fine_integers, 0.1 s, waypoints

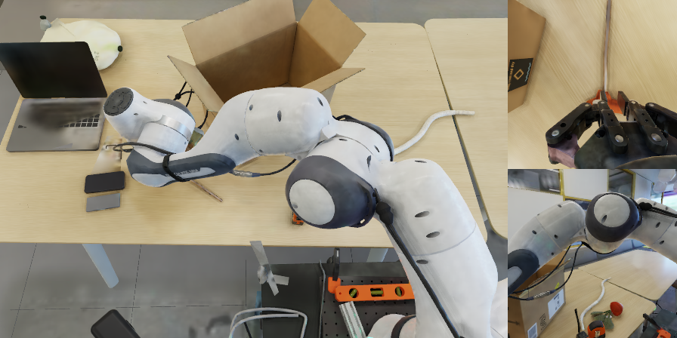R 460 571 73, 8 -14 -99, -84 53 -14, 25. Camera -5 343 972, 46 0 -89, 1 -100 1
45996,57122,7342,-15003,27406,-2484,2462

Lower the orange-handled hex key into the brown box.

45977,55740,3161,-15088,27382,-1760,2497
